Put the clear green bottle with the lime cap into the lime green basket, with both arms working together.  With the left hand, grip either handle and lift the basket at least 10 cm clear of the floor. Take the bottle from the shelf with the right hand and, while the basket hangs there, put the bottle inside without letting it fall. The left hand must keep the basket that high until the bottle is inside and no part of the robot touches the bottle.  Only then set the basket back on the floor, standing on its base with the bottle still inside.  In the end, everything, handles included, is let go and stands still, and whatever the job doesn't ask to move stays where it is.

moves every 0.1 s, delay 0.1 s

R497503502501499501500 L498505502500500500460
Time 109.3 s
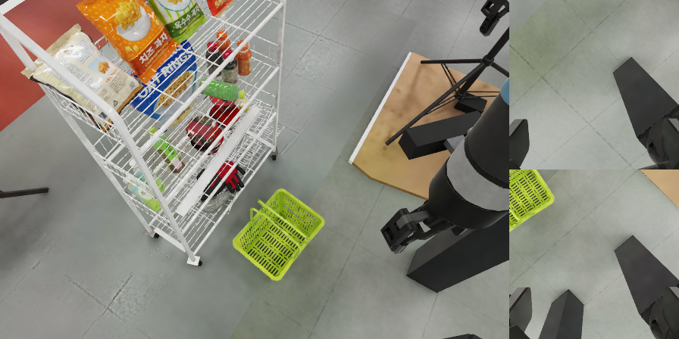C560 R623617398501600500596499529085 L559619292502600496596499527085

R494505503 L497511505500499499460
R484513508503497503500 L492526511501498498460
R476521512504495504500 L488541517502496497490
R462533519506492506500 L481562526502494496461
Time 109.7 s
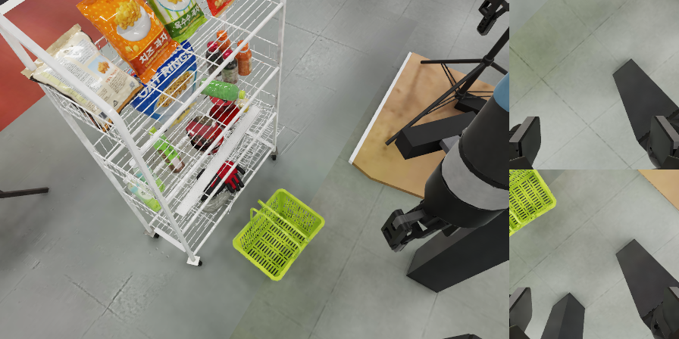C560 R621618400499600502595500530085 L558622294503600497596498528056

R452543525508489508500 L476578533503493495476
R441552530510486510500 L472592539503492495487
R434559534511485512500 L470601542504491494487
R429563536512484513500 L469607544504490494500
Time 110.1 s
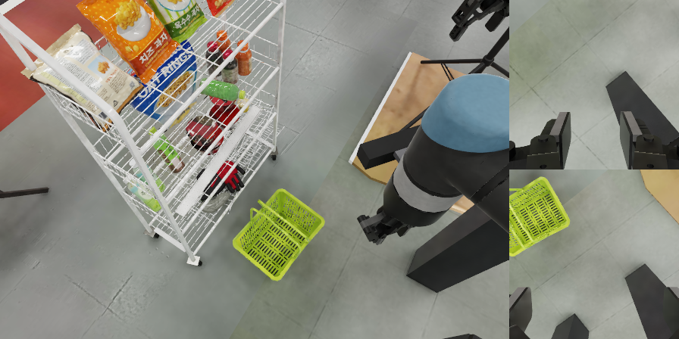C560 R609628407492599509592504539085 L552641303506600500594494533032

R426565537513483513500 L468610544504490493500
R425566537513483513500 L468611544504490493500
R424567537513483513500 L468611544504490493500
R424567536513483513500 L468612544504490493500
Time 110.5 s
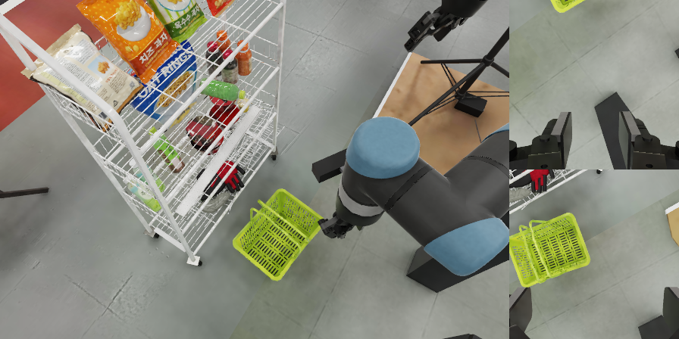C560 R590643416478596518585510552085 L544666315511599505591488541032

R424568536513483513500 L468612544504490493500
R424568536513483513500 L468612544504490493500
R424568536513483513500 L468612544504490493500
R425568536513482513500 L468612544504490493500
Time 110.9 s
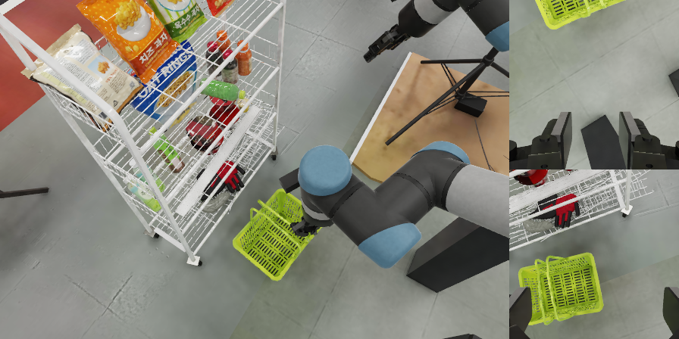C560 R574656425466591524577512563085 L536689325515598509587482546032

R425568536513482513500 L468612544504490493500
R425568536513482514500 L467612545504490494500
R425568536514483514500 L467612545504489494500
R424567536514483514500 L467612545504489494500
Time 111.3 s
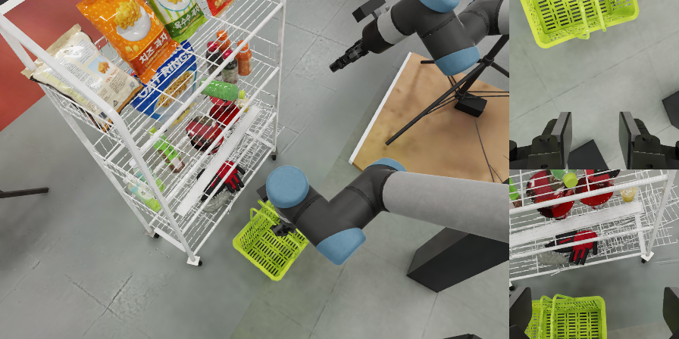C560 R553674436451582528564513576085 L527718338520597515581475553032

R424567537514483514500 L467612545504489493500
R424566537514483513500 L467611545505490493500
R424566537514483513500 L467611545505490493500
R425566536513483513500 L467611545505490493500
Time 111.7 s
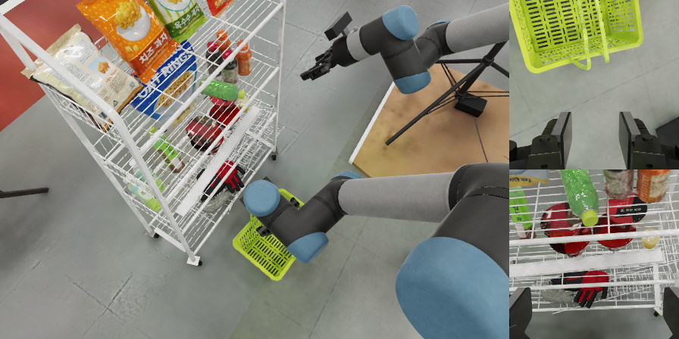C560 R537687444439574530553510584085 L520741348523595520575469558032

R425565536513483513500 L467612545504490493500
R431561533512484512500 L469607543504490494500
R436557530512485512500 L470603541504491494500
R446549525510488510500 L475590535503492495500
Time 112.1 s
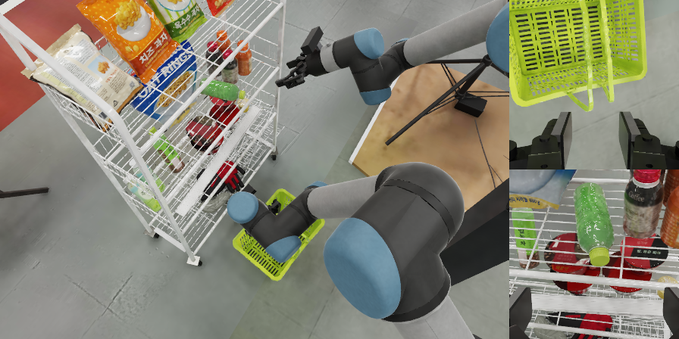C560 R517703454426562527539505592085 L511770361527593526568463563032

R454543521508490508500 L478579530503493495500
R466533516506492506500 L484561521502495496500
R475525511504494504500 L488546515501496497500
R484517506503496503500 L493530508501497498500
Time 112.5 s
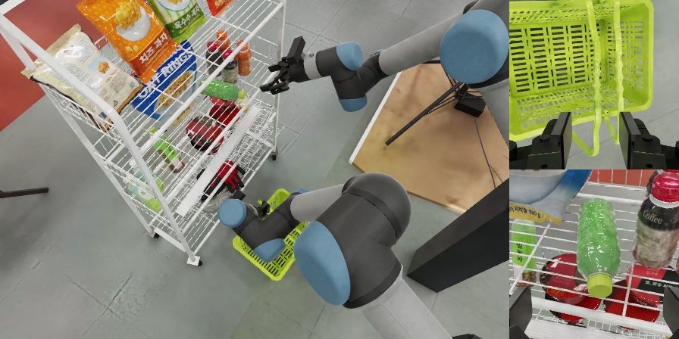C560 R506712459420555525531501595085 L506787368528591530563459566032

R491511503502497502500 L496519504
R495508501 L498511501
R498506500 L500507499
R499504500 L500504498
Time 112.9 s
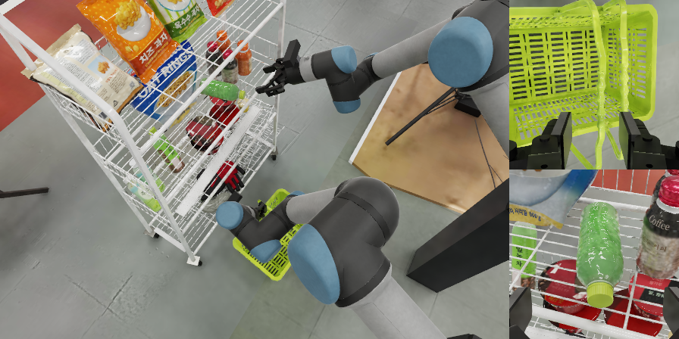C560 R504714460419553524529500596085 L505791370528591531562458566032

R500504500 L501504497
R501503500 L501503497
R501503500 L501503497
R501503500 L501503497
R501503500 L501503497
R501503500 L501503497
R501503500 L501503497
R501503500 L501502498
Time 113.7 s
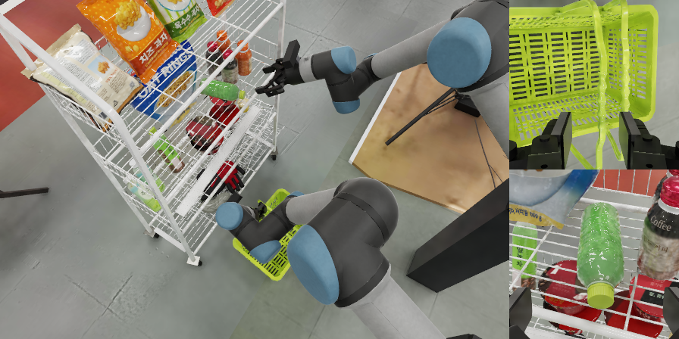C560 R504714460418553524528500596085 L505792369529591531562458566032

R501502500
hold
hold
hold
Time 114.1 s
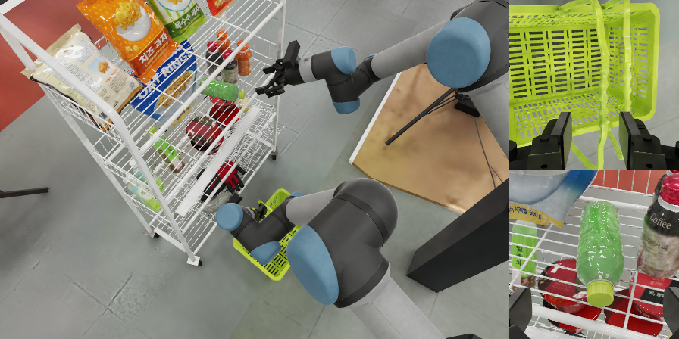C560 R504715460419553524528500596085 L505792369529591531561458567032

hold
L502504502
L505508503
L512521506
L518533510
L527548514
L534560518
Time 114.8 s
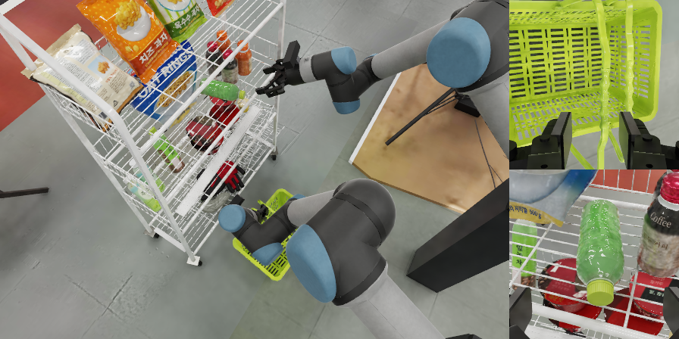C560 R504715460419553524528500596085 L507796369529591531561458567032

L536565519
L536567520
L531562519
L527558519
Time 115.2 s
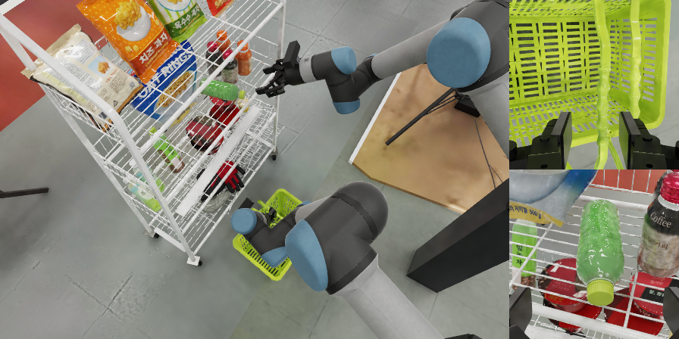C560 R504715460419553524528500596085 L516813374529591531561458567032

L521549517
L516541515
L512531512
L508522510
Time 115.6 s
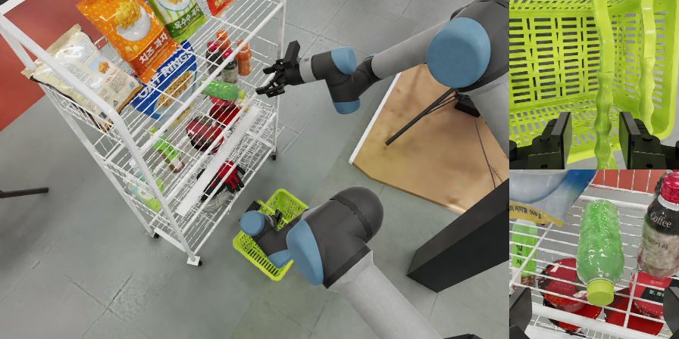C560 R504715460419553524528500596085 L521825377529591531561458567032

L505514508
L503508506
L502504504
L501502503
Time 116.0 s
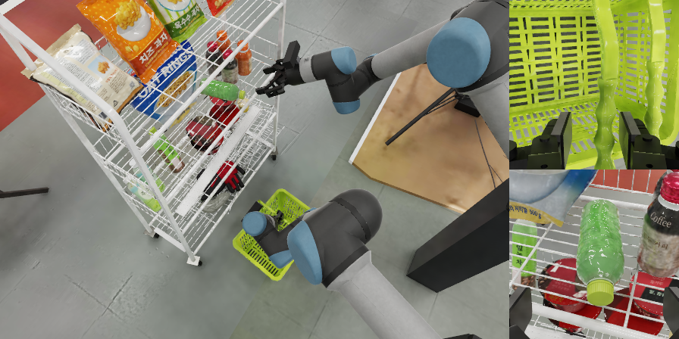C560 R504715460419553524528500596085 L522828378529591531561458567032

L501501503
L501500503
L501500503
L501500503
L501500503
L500500503
L500499502
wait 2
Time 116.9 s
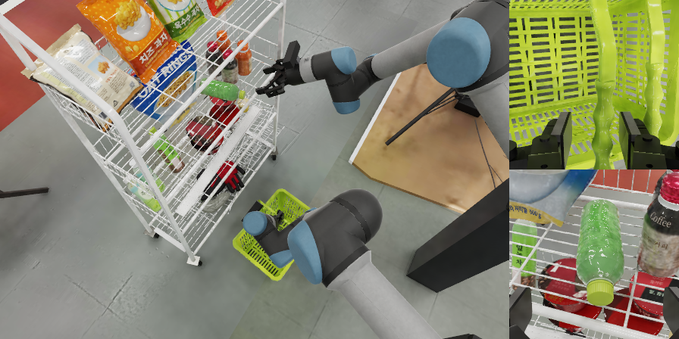C560 R504715460419553524528500596085 L522829379529591531561458567032

hold
R500500500500500500489 L500499501500500500468
R500500500500500500489 L500499501500500500468
R500500500500500500489 L500499501500500500468
hold
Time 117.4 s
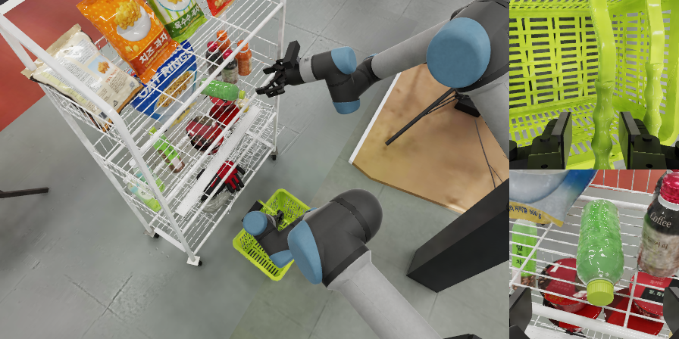C560 R504715460419553524528500596081 L522829379529591531561458567025

L500499501500500500482
L500499501500500500490
L500499501500500500492
L500500500500500500492
